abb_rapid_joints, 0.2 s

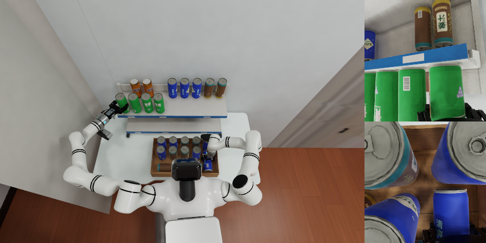R joints 58 83 -158 -88 -108 -64 252, 290 -169 37, 0 0 -100, -5 -100 0, 56. L joints -22 -60 107 50 14 51 -266, 550 358 390, 83 -54 -17, 55 84 0, 60. Camera -150 29 1319, 51 -2 -86, -5 -100 0
T_ROB_R: MoveAbsJ [58.2,83.4,-157.8,-88.4,-108.5,-63.8,251.7], vmax, fine, tool0;
T_ROB_R: g_MoveTo 56.0;
T_ROB_L: MoveAbsJ [-21.8,-60.3,107.4,50.4,14.4,51.0,-266.0], vmax, fine, tool0;
T_ROB_L: g_MoveTo 60.2;

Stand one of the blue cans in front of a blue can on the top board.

T_ROB_R: g_MoveTo 14.4;
T_ROB_L: g_MoveTo 62.0;
